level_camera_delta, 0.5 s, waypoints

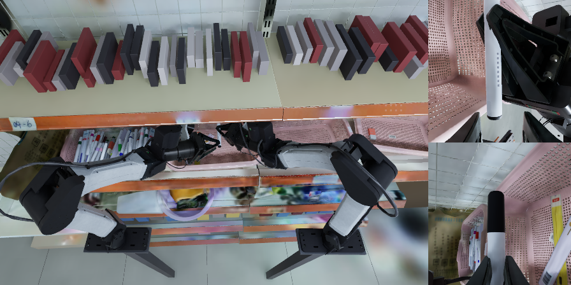R 15 714 523, -73 32 60, 41 91 1, 11. L -9 702 447, 84 38 39, 41 -91 1, 32. Camera 867, -1 84 55, 100 1 0

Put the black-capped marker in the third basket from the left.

R516506497499500492489 L420510496504496523500
